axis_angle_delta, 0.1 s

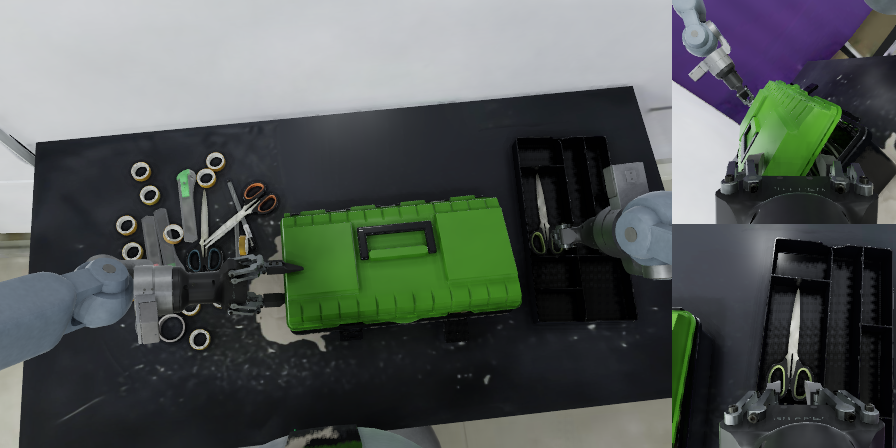R 380 -436 72, 25 0 -97, 2 -100 0, 26. L 335 27 118, 0 -97 -24, -60 19 -78, 58. Camera 145 -18 1014, 30 -3 -95, -11 -99 0

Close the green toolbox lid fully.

right position: 0.0 0.0 0.0; rotation: 0.27 -0.85 -0.46 0.1; gripper: 2.6
left position: -0.4 -0.1 -0.6; rotation: -0.45 -0.81 -0.38 1.2; gripper: 5.6
